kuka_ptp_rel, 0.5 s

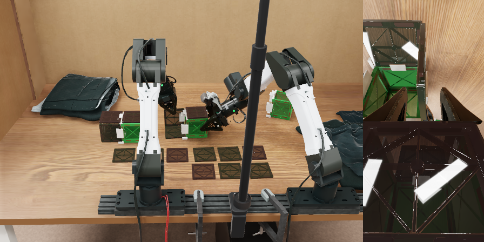R joints 26 132 83 -10 -52 -54, 387 80 41, -6 84 -53, 100 7 1, 77. L joints -2 124 98 -62 20 -96, 420 186 80, 3 -34 -94, 100 7 1, 33. Camera -862 171 862, 84 -1 -54, -1 -100 0

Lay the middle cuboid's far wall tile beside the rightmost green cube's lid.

R: GRIP(66.5)
L: PTP_REL {A1 0.07, A2 0.41, A3 0.37, A4 -0.58, A5 0.14, A6 -0.09}
L: GRIP(34.6)
